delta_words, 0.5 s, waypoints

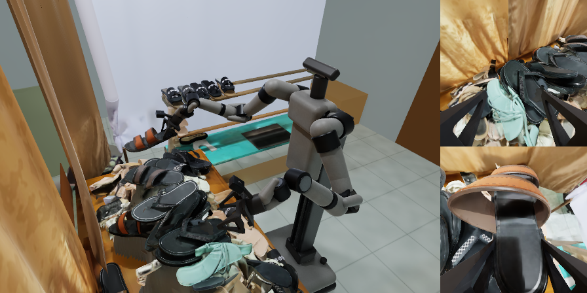R -297 765 1232, -65 75 -16, -29 -5 96, 71. L 6 644 569, -89 45 1, 6 9 99, 89. Base. Camera 1056, 0 56 83, 100 0 0

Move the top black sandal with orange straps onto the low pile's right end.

R left 5 down 78 away 24 tipaway 1 cw 1 close 40 L right 0 B500500500
